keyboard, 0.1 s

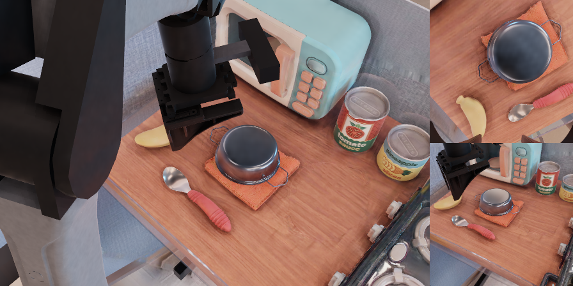R -61 513 389, 9 100 -2, 25 -4 -97, 53. Camera 593, 0 81 58, 100 0 0

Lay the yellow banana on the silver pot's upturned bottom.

> a13 f3 w6 i2 q6 l3
